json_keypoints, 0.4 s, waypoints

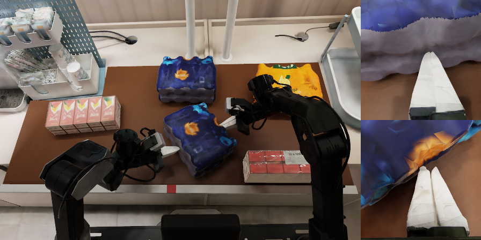R 389 -99 82, 1 73 -69, 100 -5 -5, 0. L 305 63 100, 34 -83 -45, -93 -37 -4, 0. Camera -23 3 908, 47 4 -88, -1 -100 -6
{"right": {"points": [388.1, -185.8, 164.7, 378.9, -98.1, 82.8, 398.9, -99.1, 81.8]}, "left": {"points": [263.5, 162.5, 153.8, 295.5, 59.6, 99.9, 314.1, 67.0, 100.7]}}

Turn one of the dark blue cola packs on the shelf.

{"right": {"points": [397.1, -181.5, 166.4, 381.1, -90.6, 89.1, 401.0, -90.6, 87.5]}, "left": {"points": [260.0, 115.7, 159.2, 289.8, 10.1, 109.6, 308.6, 16.6, 111.0]}}
